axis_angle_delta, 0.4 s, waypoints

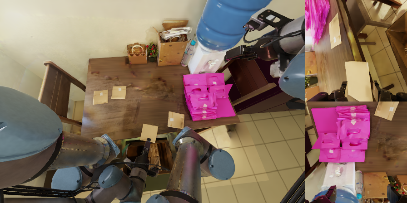R 372 -367 443, 49 -2 -87, 0 100 -2, 88. L 126 -8 35, 78 -28 -56, -50 27 -82, 48. Camera 71 -7 769, 40 -7 -91, -9 -100 3

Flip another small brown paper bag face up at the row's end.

right gripper: 8.8
left position: -0.3 0.0 -0.6; rotation: -0.58 -0.31 0.76 4.4; gripper: 4.8
